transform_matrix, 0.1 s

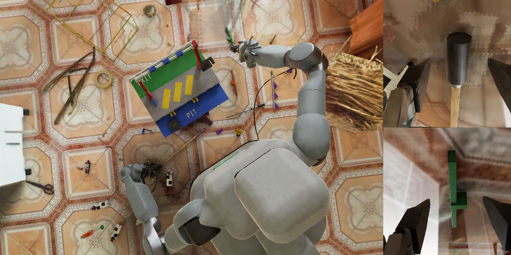R 560 -444 49, 52 -12 -85, 23 97 0, 55. L 204 349 25, -17 -26 -95, 97 12 -20, 57. Camera 223 91 1533, 4 -3 -100, -56 -83 0
right matrix: -0.823 0.232 0.518 0.560 0.199 0.973 -0.120 -0.444 -0.531 0.004 -0.847 0.049; gripper: 0.055
left matrix: -0.169 0.971 -0.167 0.204 0.958 0.122 -0.258 0.349 -0.230 -0.204 -0.951 0.025; gripper: 0.057

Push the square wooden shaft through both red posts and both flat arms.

right matrix: -0.823 0.233 0.518 0.560 0.200 0.973 -0.120 -0.444 -0.532 0.005 -0.847 0.049; gripper: 0.056
left matrix: -0.167 0.972 -0.168 0.204 0.959 0.120 -0.258 0.349 -0.230 -0.204 -0.952 0.020; gripper: 0.056
